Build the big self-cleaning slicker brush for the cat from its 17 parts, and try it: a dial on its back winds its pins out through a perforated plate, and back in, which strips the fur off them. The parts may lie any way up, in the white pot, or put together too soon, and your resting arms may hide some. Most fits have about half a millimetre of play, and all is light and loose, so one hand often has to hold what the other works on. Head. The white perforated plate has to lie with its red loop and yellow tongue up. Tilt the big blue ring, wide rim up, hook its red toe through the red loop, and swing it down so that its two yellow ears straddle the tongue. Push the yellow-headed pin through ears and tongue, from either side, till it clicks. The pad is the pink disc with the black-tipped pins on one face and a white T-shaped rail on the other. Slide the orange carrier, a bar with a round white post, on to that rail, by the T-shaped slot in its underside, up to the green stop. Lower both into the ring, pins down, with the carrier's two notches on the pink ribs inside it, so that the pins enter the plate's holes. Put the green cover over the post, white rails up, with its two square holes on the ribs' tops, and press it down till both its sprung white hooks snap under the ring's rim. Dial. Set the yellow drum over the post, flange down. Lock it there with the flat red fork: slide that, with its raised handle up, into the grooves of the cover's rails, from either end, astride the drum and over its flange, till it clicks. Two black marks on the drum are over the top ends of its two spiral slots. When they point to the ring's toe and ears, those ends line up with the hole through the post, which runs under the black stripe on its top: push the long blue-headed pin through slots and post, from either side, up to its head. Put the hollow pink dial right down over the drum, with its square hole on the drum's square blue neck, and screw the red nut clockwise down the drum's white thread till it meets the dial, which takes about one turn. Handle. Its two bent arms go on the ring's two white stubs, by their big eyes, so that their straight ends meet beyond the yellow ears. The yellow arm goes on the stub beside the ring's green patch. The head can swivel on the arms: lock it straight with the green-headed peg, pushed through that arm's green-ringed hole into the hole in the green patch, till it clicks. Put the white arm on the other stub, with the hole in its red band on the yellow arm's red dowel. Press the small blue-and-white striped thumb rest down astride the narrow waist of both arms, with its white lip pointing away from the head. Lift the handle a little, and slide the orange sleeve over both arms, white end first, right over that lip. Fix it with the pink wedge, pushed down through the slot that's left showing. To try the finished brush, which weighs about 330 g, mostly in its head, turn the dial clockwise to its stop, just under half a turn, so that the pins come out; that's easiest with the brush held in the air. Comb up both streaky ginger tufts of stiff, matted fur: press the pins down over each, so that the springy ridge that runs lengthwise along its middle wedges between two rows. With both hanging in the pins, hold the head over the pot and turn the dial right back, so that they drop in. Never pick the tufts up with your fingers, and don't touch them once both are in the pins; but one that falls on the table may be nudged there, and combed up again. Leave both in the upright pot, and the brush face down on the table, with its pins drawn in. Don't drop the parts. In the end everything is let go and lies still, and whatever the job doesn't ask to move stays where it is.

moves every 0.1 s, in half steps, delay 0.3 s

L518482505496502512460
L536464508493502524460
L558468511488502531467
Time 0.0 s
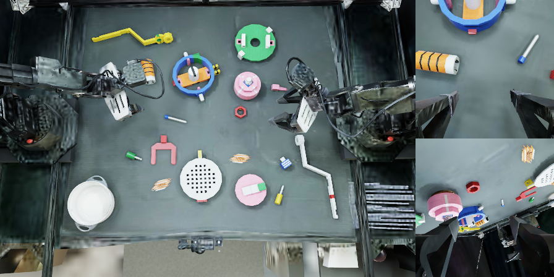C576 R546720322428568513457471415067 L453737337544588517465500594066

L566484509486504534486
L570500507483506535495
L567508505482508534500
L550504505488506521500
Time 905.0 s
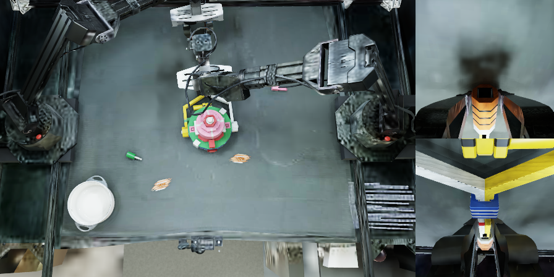C576 R500744359495584554401501489016 L497748386507597476401503484031

L512478496503504495490
L512478496503504495490
L513478495503504495490
L512478496503504495490
L513478495503504495490
L513478495502502494490
L512480494502502494490
L512480496503504495490
L512482496503504495490
L511482498503504495490
L511480498503504495490
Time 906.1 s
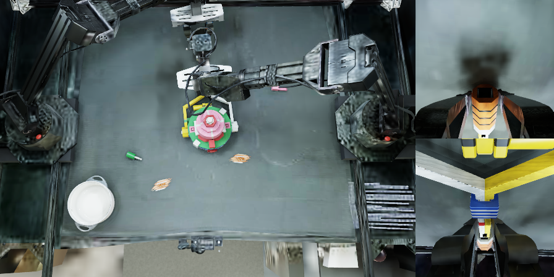C576 R500744359495584554401501489016 L497747385507597476401503484031

L511482495503504495490
L508480491503504495490
L508480488503504495490
L507480486503502495490
L509482487
L508484488
L505484493
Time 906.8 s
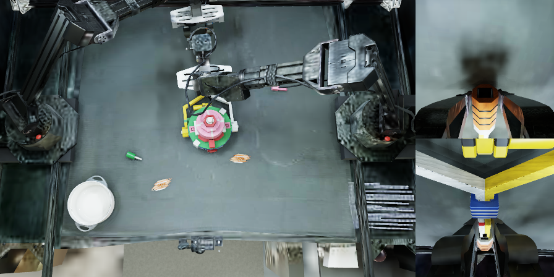C576 R500744359495584554401501489016 L497747383507597476401504485031

L503484495
L503482495
L503484495
L505484496
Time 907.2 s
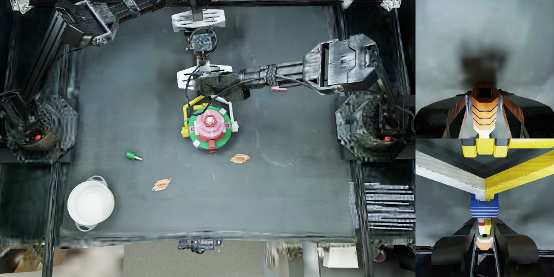C576 R500744359495584554401501489016 L498747380507597477401504487031

L505484496
L505484496
L505486496
L505484496
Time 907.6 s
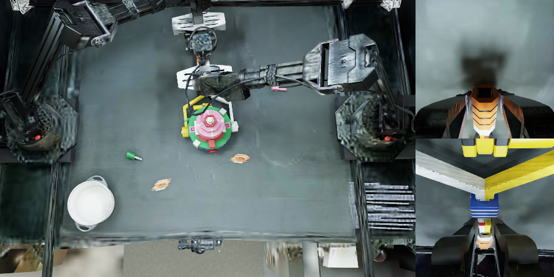C576 R500744359495584554401501489016 L498746377507597477401504487031

L506484495
L505484496
L506486495
L506484499
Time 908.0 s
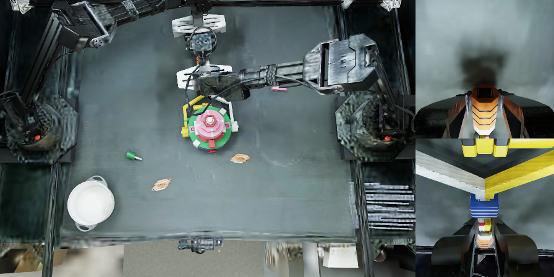C576 R500744359495584554401501489016 L498746376507597477401504487031

L505484503
L506484502
L505484503
L505484503
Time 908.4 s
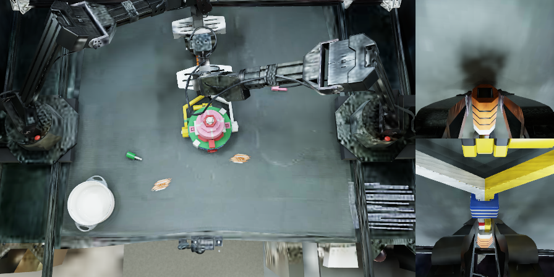C576 R500744359495584554401501489016 L498746375507597477401504487031

L505484503
L505486503
L505486503
L505484506
L504486505
L505484506
L505484506
L505484506
L505484506
L505486506
L505484506
L504486505
L505486506
L505484506
L504486508
L505484506
L505484506
L505482506
L504486508
L504486505
R501502498500500500530 L504486505
R503504499500500500530 L505482506
R501504498500500500523 L504484508
R504504501499502497505 L500486514
R506502492 L497488518
R508500481 L497488518
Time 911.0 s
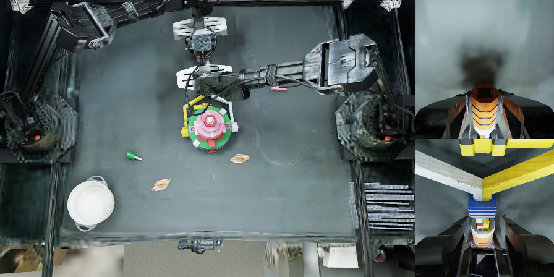C576 R500744359494584554401501489043 L499746373507597477401505488031

R511500474 L499486516
R509500470497500498500 L497486518
R512500469 L497486518
R515504471 L499488516
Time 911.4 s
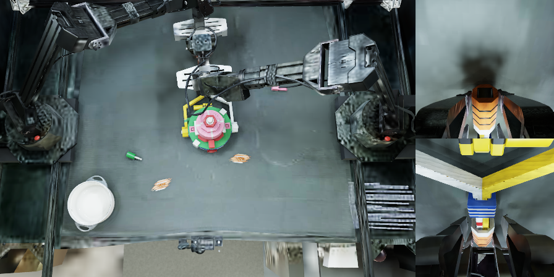C576 R500743358495584554401501489044 L500746373507597477401505488031

R517508473 L497488518
R514508473 L499486516
R514508473 L499486516
R514506476498502496500 L496488517
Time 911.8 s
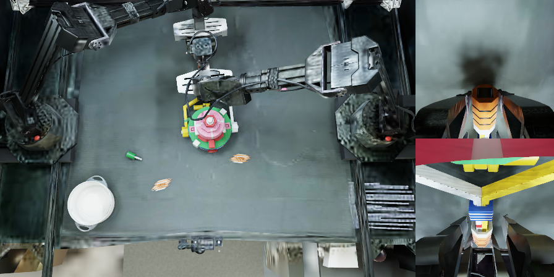C576 R500743354494584553401500489044 L500746373507597477401505488031

R514508480 L497486518
R513506482 L497486518
R514508480 L499486516
R514508483 L497488518
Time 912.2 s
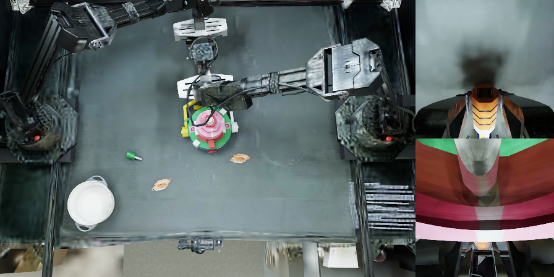C576 R501743351495585553401501489044 L500746373507597477401505488031

R512508486 L497488518
R511506491 L499486516
R510504492 L497488518
R510506492 L497488518
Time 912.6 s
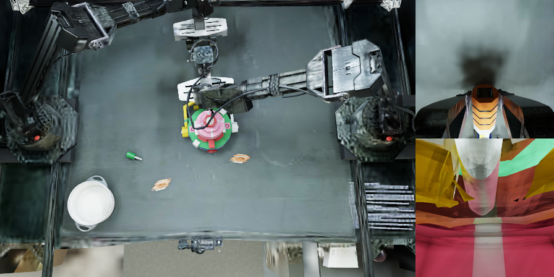C576 R501743349495585553401501489044 L500746373507597477401505488031

R512506494 L499488516
R510506492 L499486516
R510506492 L497486518
R510506492 L497484518
R512506494 L497486518
R512506494 L497486518
R510506492 L497486518
R509506494 L497488518
R510506492 L497488518
R510506492 L499486516
R511506495 L497488518
R511506495 L497488518
R509506494 L497486518
R510506492 L497486518
R510506492 L497488518
R510506492 L497486518
R512506494 L497486518
R510506492 L497486518
R510506492 L497486518
R510506492 L496488517
R511506495 L497488518
R510506492499500497460 L499486516
R513508492498500496460 L497486518
R511506491499500497470 L497486518
R510506490499500497477 L497488518
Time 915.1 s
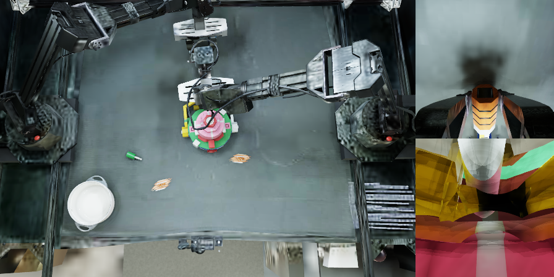C576 R501743349495585553401501489030 L500746373507597477401505488031

R510508492499500497477 L497488518
R510508490499500497477 L496490517
R510508490 L497488518
R510508490 L497490518
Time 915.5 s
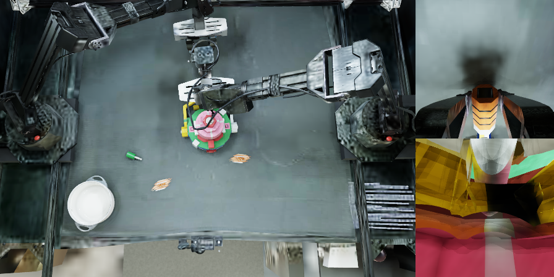C576 R502743349496585553401501490024 L500746373508597477401505488031

R510508492 L497490518
R510508490 L496490517
R511510491 L497490518
R510508492 L497490518
R510508490 L497488518
R510508490 L496488517
R510508492 L496490517
R510506490 L496490517
R510508490 L497488518
R508506491 L497490518
R508506491 L497490518
R510508492 L497488518
R510508492 L497488518
R508508491 L497490518
R510508492 L496490517
R511510491 L496490517
R510506492 L497490518
R510506490 L496490517
R508508491 L497490518
R510508492 L497490518
R511508491 L497490518
R510508490 L497488515
R510508492 L497490518
R510506492 L500490514
R510508490 L498492513
R510508492 L498492506
R510508492 L499492502
R510508490 L499492497
R510508490 L500492490
R510508492 L500492486
R510510492 L502492480
R511510495 L504494476
R512508496 L505496472
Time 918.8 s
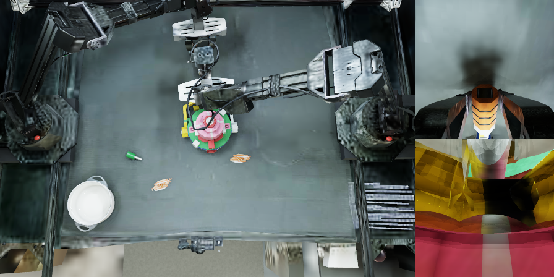C576 R502743349495585553401501489024 L499745372509597478401505486031

R513510499 L505496475
R513512499 L505494479
R513512499 L504494481
R511510498 L505494482
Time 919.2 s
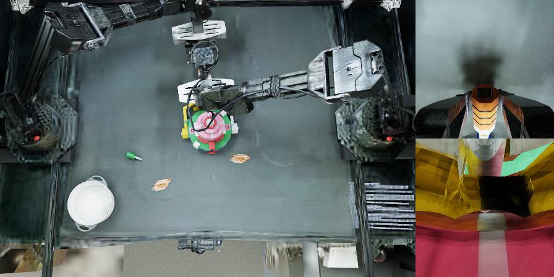C576 R501743348495585553401501489024 L499745369509597478401505486031

R513510499 L505494479
R513510499 L505494479
R513512499 L505494479
R513508499 L505494479
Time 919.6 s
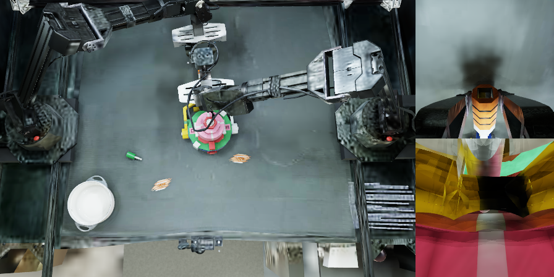C576 R501743348495585553401501489024 L499745368509597478401505486031

R513510499 L505494482
R510508500 L506492485
R510508500 L503494492
R511508502 L502496494
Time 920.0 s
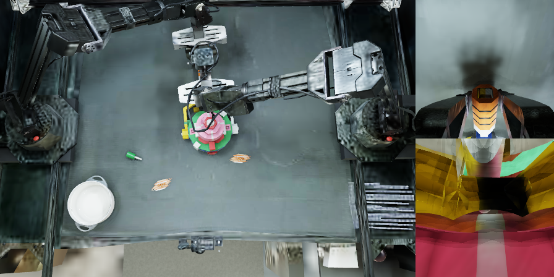C576 R502743348495585553401501489024 L500746366509597478401506486031

R511508502 L502494494
R512510501 L502494494
R510510500 L503492495
R510510500 L502494494
R509508501 L503494495
R510508500 L503492495
R507508500 L503494495
R506506502 L503494495
R506506502 L503494495
R508510498 L503494495
R507508500 L503494495
R507508500 L503494495
R507508500 L503494495
R506506502 L503494495
R506506502 L503494495
R507508500 L503496495
R509510501 L501496496
R507508500 L503494495
R506506502 L502494497
R507508500 L502494497
R507508500 L502494494
R506508502 L499498497
R507508500 L499498497
R506506502 L502498494500502500490
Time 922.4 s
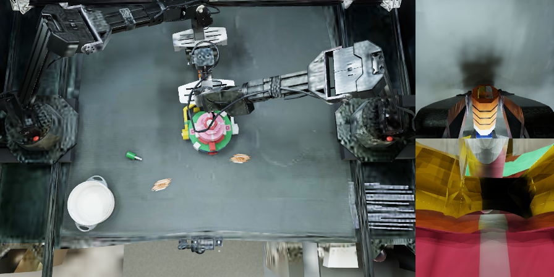C576 R502743347495585553401501489024 L500745365509597478401506485031

R507508505 L501498491
R507506507 L504498488
R509506508 L503498485497502501490
R509508511 L505498482
R509506511502502497490 L505498482
R508504513 L506498485
R509504516 L505498482
R510506517 L508498478
R509506518 L505498482498502499490
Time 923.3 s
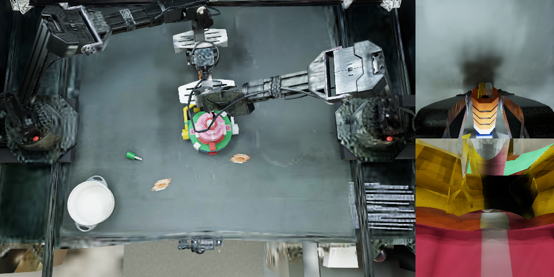C576 R502743348495585553401501489024 L500745364508597477401505486031

R508506520 L506498485
R510504521502502497490 L507498483
R508502523 L508496478
R510504524 L507498476497502498490
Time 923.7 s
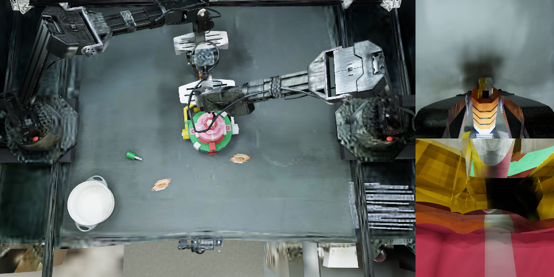C576 R502743348495585553401501489024 L500746362508597477401505486031

R509504526504502498490 L509496472
R510502528 L510496471
R508502527 L512498469
R510504528502504497490 L510498471
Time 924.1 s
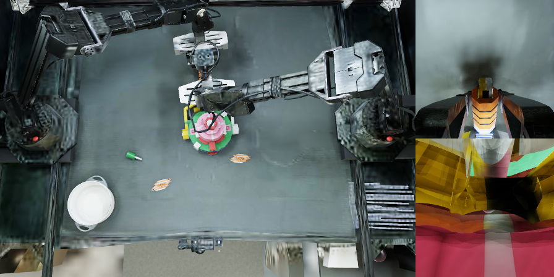C576 R502743348495584553401501488024 L500745362509597477401506486031

R510502528502504497490 L512496472
R510504528502504497490 L510498471
R510504528502504497490 L512496472
R510502528504504498490 L510498471
R510504528502504497490 L510498471
R510502528502504497490 L510496471
R510502528502504497490 L510498471
R510504528502504497490 L510498471
R510504528502504497490 L512498472
R508502527 L510496471
R510502528502504497490 L510498471
R507504522 L509500477
R507504517 L508500481
R506504516 L506502485
R506504512501502498490 L504502491498502499490
R504506508 L502504494
R504506505 L501506498
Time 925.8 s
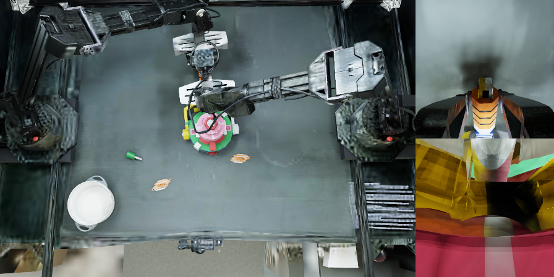C576 R502743347495584554401502488024 L500745362509597477401506485031

R504504505498502499490 L501504498500502500490
R504506505 L501504498
R504506505 L501504498
R503504507 L501504498
R503504507 L501504498
R503504507 L499506497
R504506505 L501504498
R505506506 L501504498
R503506507 L499506497
R504506505 L501504498
R504504505 L499506497
R503506507 L499504497
R503504507 L499506497
R504506508 L499504497
R503506507 L499506497
R504504508 L499504497
R505506506 L499504497
R504504505 L501504498
R503506507 L501504498
R503506507 L501504498500500500524
R505506506 L501504498500500500524
R503504507 L498504499500502500520
R501502506 L495506507
R501502503 L493504514
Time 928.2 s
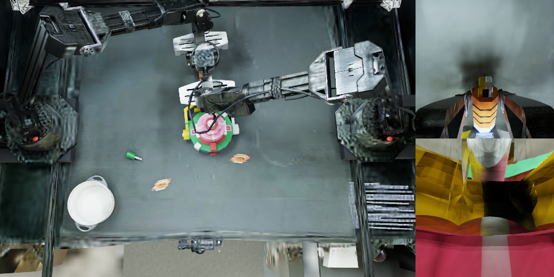C576 R502743347495585553401502489024 L501745360510597476401506486050

R502506504 L491506516
R502506504 L491506516
R501502503 L491506516
R501502506 L490508515
R502504504 L490500518
R502504504 L490492518
R502504504 L490486522
R502506504 L493480524
R503506507 L492478529
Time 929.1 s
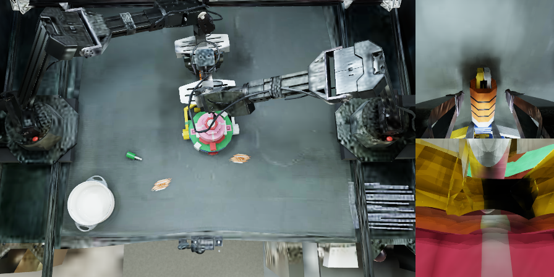C576 R502743347495585553401501489024 L501744359510596476401506486053

R502508504499498497490 L493476532
R502508504497498498490 L487474537
R502510504 L485474543
R502508504 L483476549503494499500
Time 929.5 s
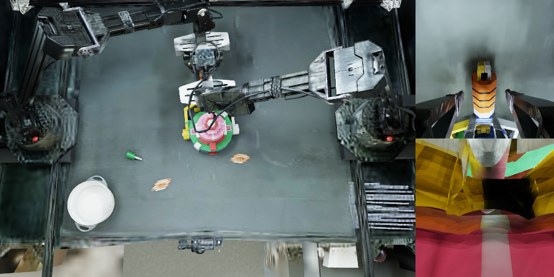C576 R502743347495585553401502489024 L501741359509596475401506488053

R502508504 L483482546
R504508505498500499490 L486486541
R502510504 L487490537
R504506505 L485488539
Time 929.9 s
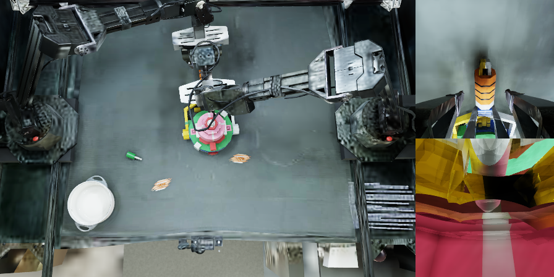C576 R502743347495586552401501489024 L500736362509596475401506486053

R504506505 L485490539
R504508505498498496490 L485492539
R504508505 L487492537
R503506502 L489494534
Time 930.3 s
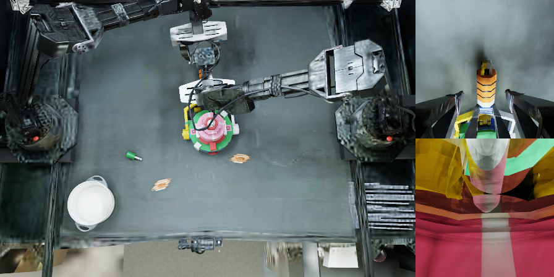C576 R502744348495586551401501489024 L499734363509596475401506486053

R502504504 L490496532
R501506503 L492500529
R501506506 L491500528
R501504506 L491502528
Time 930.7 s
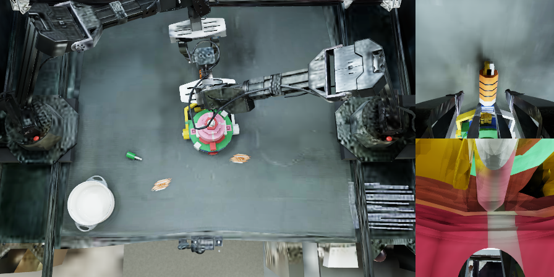C576 R502744348495587550401501489024 L498733364509596475401506486053

R501504503 L491502528
R502504504 L491502528
R501504503 L491502528
R501504503 L491500528
R501504503 L491504528
R501504503 L491504528
R501504503 L491502528
R499506504 L491502528
R501504503 L491504528
R502506504 L491502528
R501506506 L491504528
R501504503 L491504528
R501504503 L491502528
R501504503 L491504528
R501504503 L491504528
R501504503 L491504528
R501504506 L491502528
R501504503 L491504528
R501504503 L491504528
R501504503 L491504528
R501504503 L491502528
R501504503501500498519 L491502528
R501504503501500498519 L491502523
R499504502501500498516 L493504514
L498504503
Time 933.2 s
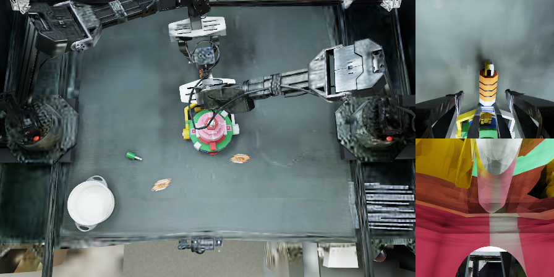C576 R503744348496587550401502488026 L498733366510597476401507486053

hold
hold
R495498497
L499506502
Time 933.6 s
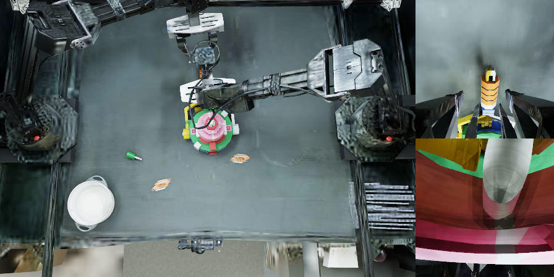C576 R503745348497586550401503489042 L497733368510597476401507485053

hold
R498500496 L498504499
L500504500
L498504499
L498506499
L498506499
L498506499
L498506499
L500504500
L498504499
L498506499
L499504497
L498504499
L498506499
L498506499
L498506499
L498504499
L498506499
L498506499
L500504500
L498504499
L498504499
L498506499
L500504500
L473496508500502500481
L446488519500502500481
L434482525500500500488
L424482518502506497500
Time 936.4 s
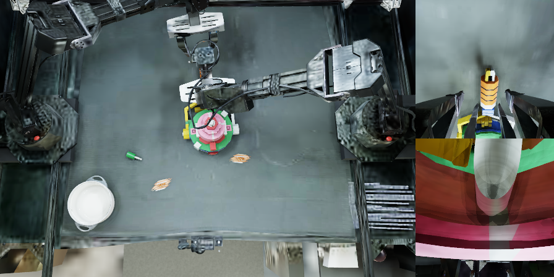C576 R503745348496586550401503489042 L497733368510597476401507487046

L417488504503516495500
L424492494505520496500
L425498482506526495500
L422502473508532491500
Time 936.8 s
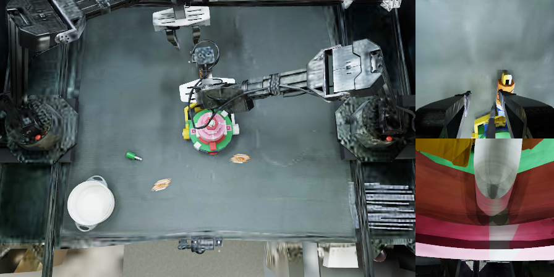C576 R503745348496586550401503489042 L485730371511597478401509492034

L441506476506524495500
R501488503 L443508473505524496500
R501476506 L435512465506532495500
R502466508 L430512457507538493500
